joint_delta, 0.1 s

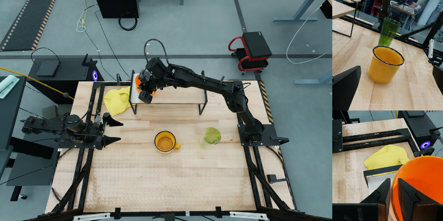R joints -18 130 134 -41 0 -4, 185 138 252, 22 75 -62, 97 -25 4, 8. L joints -8 0 8 -18 -5 -23, -18 231 188, -4 -98 -17, -94 -2 35, 80. Camera -255 19 914, 43 -1 -90, -1 -100 0

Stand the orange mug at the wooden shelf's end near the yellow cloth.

R499511509504498500492
